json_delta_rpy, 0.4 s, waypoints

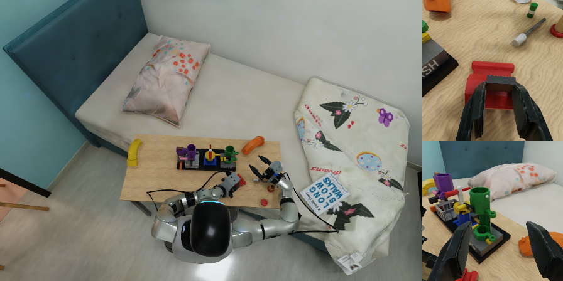R 332 -213 263, 67 75 0, 75 -67 -1, 62. L 267 -140 133, 57 -65 -51, -75 -66 0, 28. Camera -105 -14 1226, 48 1 -87, 6 -100 2

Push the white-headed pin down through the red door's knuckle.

{"right": {"grip": 0.79}, "left": {"position": {"x": -2.4, "y": -3.9, "z": 2.6}, "rotation": {"roll": -0.4, "pitch": -0.2, "yaw": -0.8}, "grip": 0.00}}
